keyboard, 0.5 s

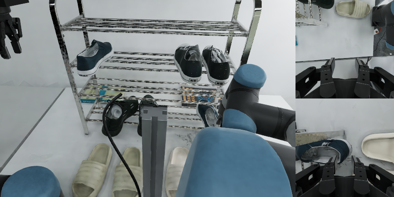R 279 511 558, 3 94 35, -9 35 -93, 30. L -425 221 584, 0 100 -3, -13 -3 -99, 42. Camera 693, 0 57 82, 100 0 0

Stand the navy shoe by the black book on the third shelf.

R> a1 f19 w9 z16
